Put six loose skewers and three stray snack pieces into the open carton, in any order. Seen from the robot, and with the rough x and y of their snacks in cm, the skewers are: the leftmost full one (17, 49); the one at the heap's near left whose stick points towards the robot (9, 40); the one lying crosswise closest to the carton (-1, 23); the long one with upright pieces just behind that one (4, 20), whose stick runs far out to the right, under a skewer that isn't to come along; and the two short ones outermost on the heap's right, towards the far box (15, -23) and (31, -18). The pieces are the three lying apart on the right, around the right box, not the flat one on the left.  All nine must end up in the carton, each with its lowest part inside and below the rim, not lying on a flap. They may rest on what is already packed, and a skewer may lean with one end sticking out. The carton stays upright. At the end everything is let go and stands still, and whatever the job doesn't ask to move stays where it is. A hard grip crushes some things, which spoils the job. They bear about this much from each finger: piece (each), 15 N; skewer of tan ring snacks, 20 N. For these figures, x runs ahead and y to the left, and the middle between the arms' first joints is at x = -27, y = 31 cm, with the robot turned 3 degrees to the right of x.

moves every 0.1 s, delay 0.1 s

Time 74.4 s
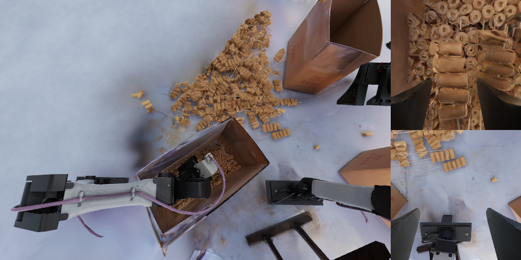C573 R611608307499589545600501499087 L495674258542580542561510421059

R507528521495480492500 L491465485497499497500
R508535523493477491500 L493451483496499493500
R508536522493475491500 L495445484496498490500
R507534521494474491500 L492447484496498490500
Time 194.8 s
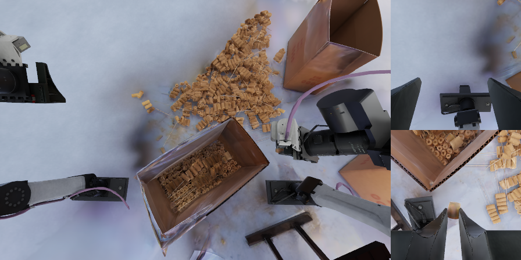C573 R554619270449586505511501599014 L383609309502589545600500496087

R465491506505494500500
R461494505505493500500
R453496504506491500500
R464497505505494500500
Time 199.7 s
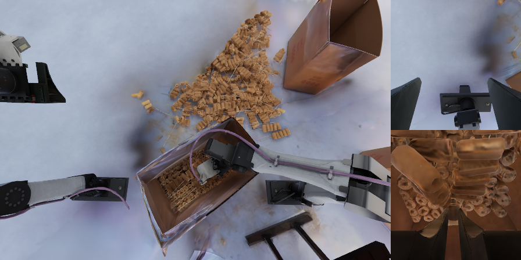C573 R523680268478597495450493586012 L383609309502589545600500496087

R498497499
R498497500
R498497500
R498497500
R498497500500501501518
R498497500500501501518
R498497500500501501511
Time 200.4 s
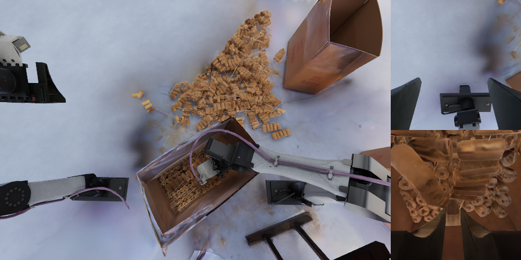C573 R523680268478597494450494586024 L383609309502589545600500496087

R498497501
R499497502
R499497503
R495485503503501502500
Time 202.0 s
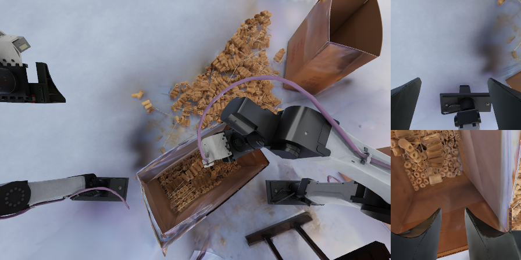C573 R521627279458591501469485594030 L383609309502589545600500496087

R517473539501506507500
R516486538500504504500
R509494528
R507504530499501502500
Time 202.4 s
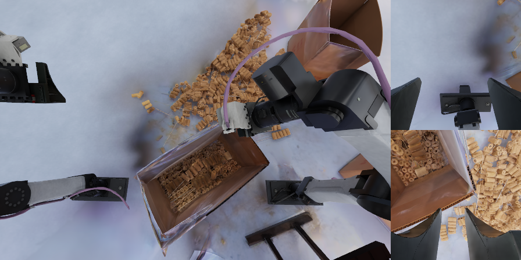C573 R528616291451587506481483597030 L383609309502589545600500496087

R508511533498501501500
R511515541497503501500
R507512531
R501517528498500501470
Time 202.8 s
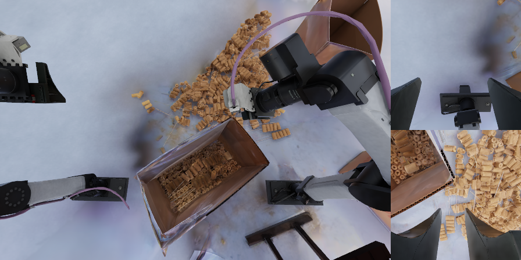C573 R532619301451587505487487598030 L383609309502589545600500496087

R497522528498500502470
R497530534497502501486
R499529526497501500500
R497535521495501499500
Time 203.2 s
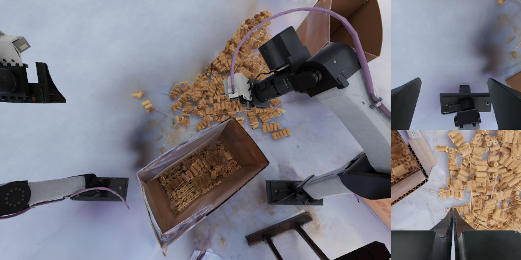C573 R532625310449586505490489599000 L383609309502589545600500496087

R495539519495500499500
R493546522494501499500
R496540516494501498500
R496541513494501498500
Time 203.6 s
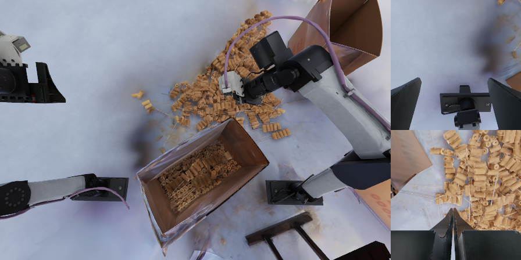C573 R530634316448586502492493599000 L383609309502589545600500496087

R493542512495501499500
R491549513494502498500
R496543509493502497500
R495543506493502497500
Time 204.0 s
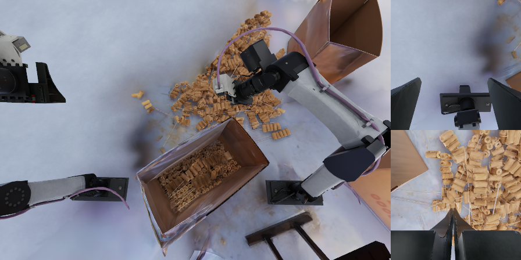C573 R527645320448586500493496600000 L383609309502589545600500496087

R493544507494502499500
R491550507494503499500
R495544502493502498500
R495545500493502497500
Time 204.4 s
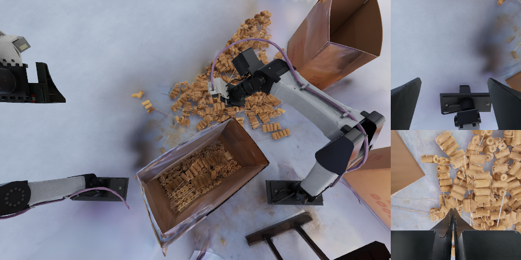C573 R524656322448585498495500600000 L383609309502589545600500496087

R492542500495501498500
R492544500496501498500
R494543496495501498500
R495537494496500498500
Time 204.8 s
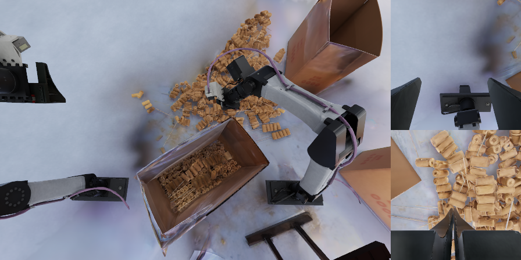C573 R522666324448585497497502600000 L383609309502589545600500496087

R496532494496500498500
R496528494497500498500
R497526495497500498500
R498525494497500498500
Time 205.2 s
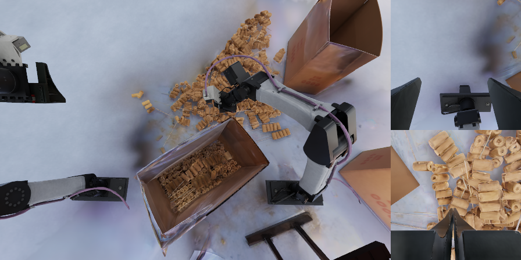C573 R521672324448585496498504600000 L383609309502589545600500496087

R498524495497499498500
R498524494497499498500
R498524494498499498500
R498522494498499498500
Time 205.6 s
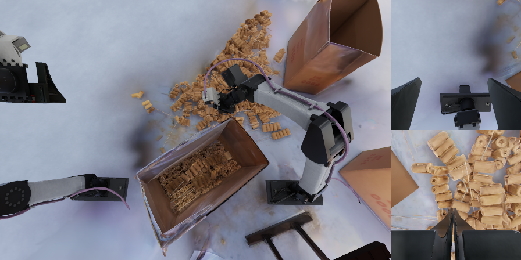C573 R520676324448585496498504600000 L383609309502589545600500496087

R499519494497499497500
R500517495498499497500
R500515496
R501513497
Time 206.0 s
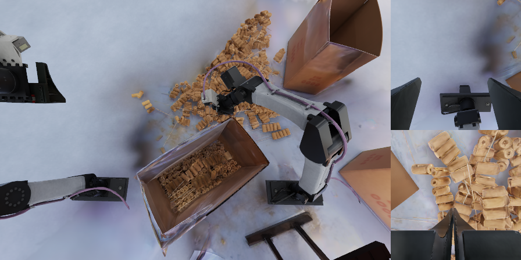C573 R520677323448585495498505600000 L383609309502589545600500496087

R501513497
R501512497
R501509498
R501504500
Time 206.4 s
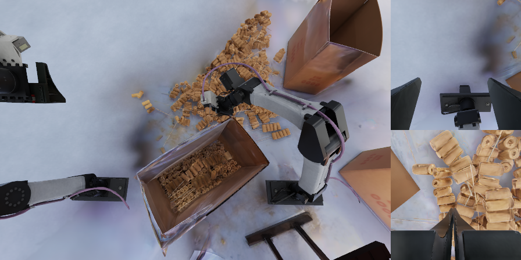C573 R520680322449586493497506600000 L383609309502589545600500496087

R501501501
hold
hold
hold
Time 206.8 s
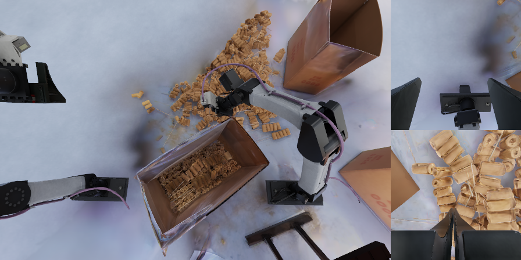C573 R520681322450586494498506600000 L383609309502589545600500496087

hold
R495514498498499499500
R490528496495498497500
R489530495495498497500
R487528498496498498500
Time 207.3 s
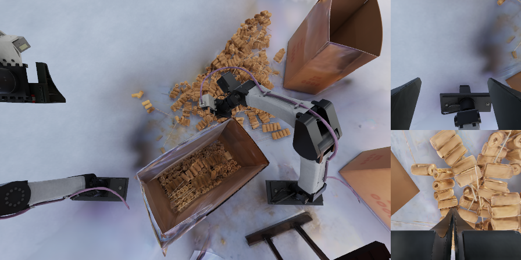C573 R519687320453588490496510599000 L383609309502589545600500496087

R486520503498499499500
R486516506499499500500
R487515504499499500500
R490508501499499500500
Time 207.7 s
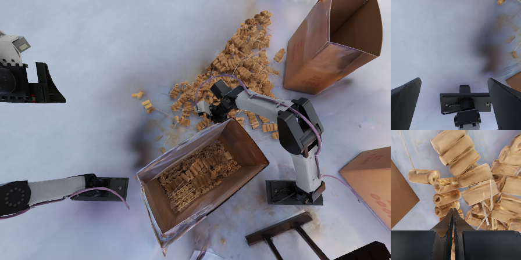C573 R517698318457589483494516599000 L383609309502589545600500496087

R491502498499499500500
R492497495500499501500
R494497492499498500500
R496499491
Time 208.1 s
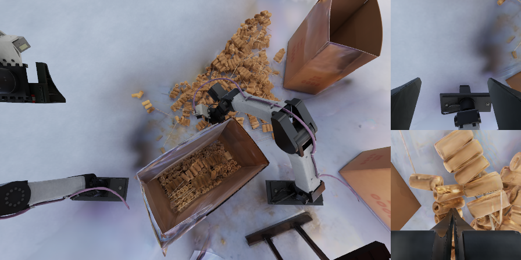C573 R516701316459589481493517598000 L383609309502589545600500496087

R498501489498499499500
R500494491499499500500
R500485494
R507476505502506508540
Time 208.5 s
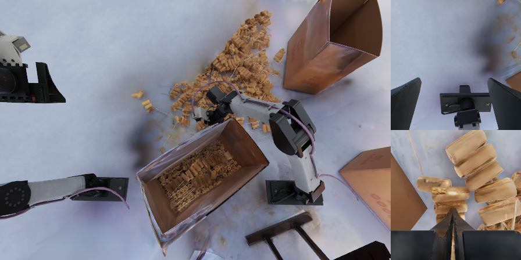C573 R516702312460589479491519598000 L383609309502589545600500496087

R512466514503511515540
R518455511503515521539
R522447507503516524514
R514455500500511517507
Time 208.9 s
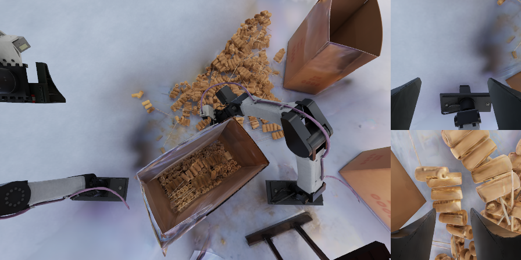C573 R521698314448585487499514599048 L383609309502589545600500496087

R502468497498505511500
R496480500499502507500
R496484500499501505500
R496483502500501505500
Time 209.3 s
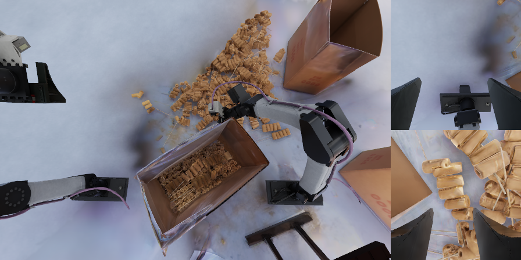C573 R524693313441580490504515599051 L383609309502589545600500496087

R495483503501501505500
R496484503501500504500
R497487503501500503500
R499494502
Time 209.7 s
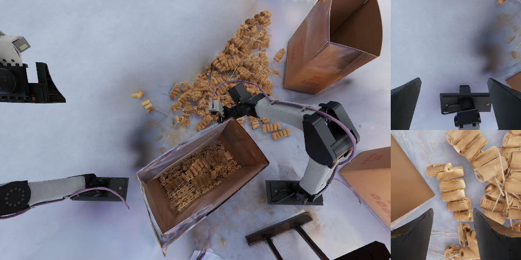C573 R523690313438578490504516599051 L383609309502589545600500496087

R501498502
R501499502
R501499502
hold
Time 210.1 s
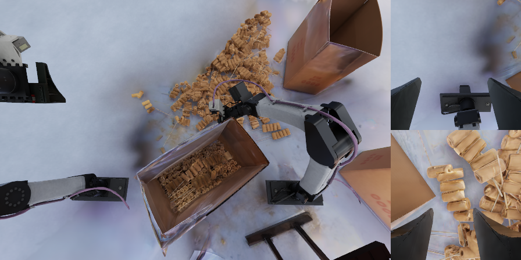C573 R523689313437577490504516599051 L383609309502589545600500496087

hold
R500499502
R500499502
R499499502
R499499502
R499499502
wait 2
